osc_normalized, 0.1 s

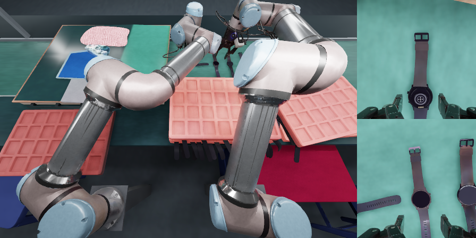R 816 -275 60, -12 17 -98, -15 -98 -15, 59. L 815 -76 13, 3 0 -100, 99 13 3, 58. Camera 120 0 649, 40 0 -91, -1 -100 0

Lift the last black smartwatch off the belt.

[-0.009, -0.005, 0.011, 0.024, 0.012, -0.018, -0.35, 0.000, 0.000, -0.008, 0.000, 0.000, 0.000, -0.34]
